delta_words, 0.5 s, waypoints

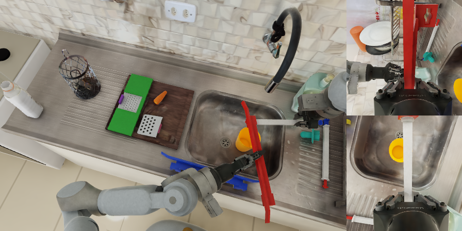R 434 751 314, 5 99 15, -1 -15 99, 18. L 274 698 185, 88 15 44, -14 99 -6, 22. Camera 1025, 0 91 41, 100 0 0

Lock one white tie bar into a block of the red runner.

R near 5 tipaway 21 cw 3 tipleft 1 close 18 L near 1 tipaway 0 close 22
